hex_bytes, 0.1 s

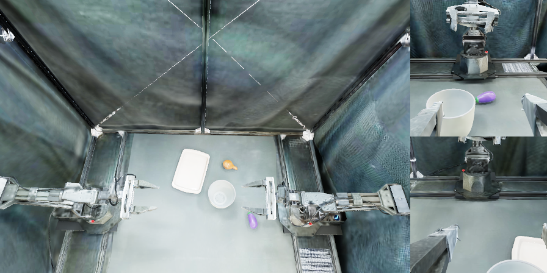R 171 856 182, -100 5 5, 5 -3 100, 66. L -155 848 175, 100 -2 -1, -1 -6 -100, 66. Camera 1142, 3 89 45, 100 -3 0

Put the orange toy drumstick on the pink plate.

7A188586779A7637CE01A800800800800800800000
